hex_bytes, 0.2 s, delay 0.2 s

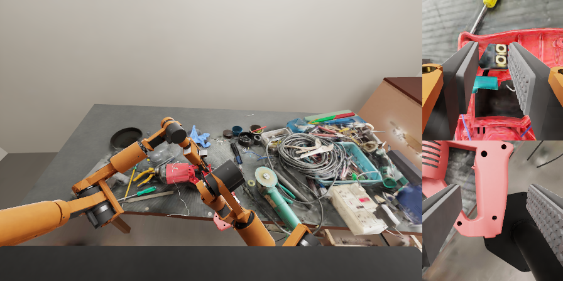R 73 666 243, 27 95 18, 56 0 -83, 54. L -24 698 480, 38 92 8, 11 5 -99, 25. Base. Camera 751, 0 73 69, 100 0 0

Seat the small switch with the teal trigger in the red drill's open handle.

8008008008008008003EC8198087DA806809810BE6800800800
